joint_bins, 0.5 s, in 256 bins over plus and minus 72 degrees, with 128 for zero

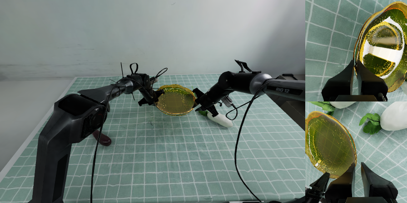R joints 11 103 -69 14 41 58, 390 -183 97, 30 23 -93, -77 -52 -38, 13. L joints -27 130 -105 -11 47 -40, 466 18 55, 27 -29 -92, 26 -89 36, 5. Camera 6 28 539, 70 1 -71, -1 -100 -2

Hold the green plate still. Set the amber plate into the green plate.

128 128 128 128 128 125 134 128 128 126 128 130 128 111
